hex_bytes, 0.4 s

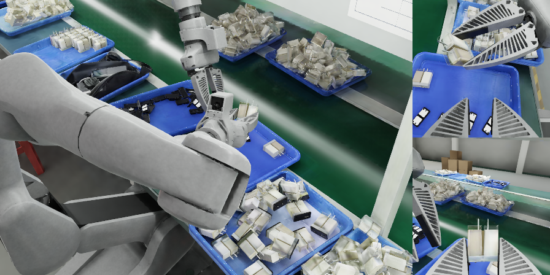R 94 716 958, 41 33 85, 91 -9 -41, 46. L 16 730 1008, 25 84 -49, -74 -16 -65, 33. Camera 910, -1 64 77, 100 1 0

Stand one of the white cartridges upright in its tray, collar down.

8A57857F67CC94A7C7AB79487686997B9A56531B38
